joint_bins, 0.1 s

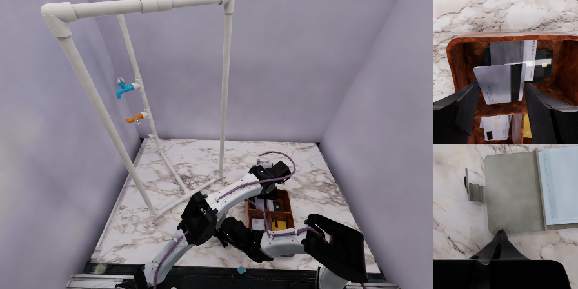R joints 65 103 40 28 10 5, 201 71 19, 50 66 -56, 80 -60 1, 0. L joints -56 138 133 -60 -18 -50, 331 -131 99, 48 -15 -86, -7 -99 14, 53. Camera -85 68 834, 71 0 -71, 2 -100 1

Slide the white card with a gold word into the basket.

128 128 128 127 128 128 0 128 129 126 130 128 128 138
